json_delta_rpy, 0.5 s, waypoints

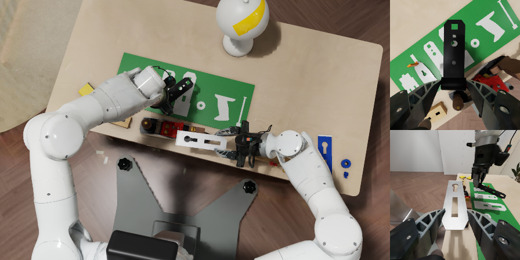R 390 -113 166, -5 86 -51, 100 6 1, 50. L 504 105 106, 11 -9 -99, -62 -78 0, 52. Camera 163 -93 1413, 20 5 -98, 20 -98 -1

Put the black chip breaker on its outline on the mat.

{"right": {"position": {"x": -0.2, "y": 0.0, "z": 0.1}, "rotation": {"roll": 0.0, "pitch": 0.0, "yaw": -0.1}, "grip": 0.45}, "left": {"position": {"x": 19.1, "y": 12.4, "z": -42.7}, "rotation": {"roll": -0.1, "pitch": -0.7, "yaw": 21.7}, "grip": 0.47}}
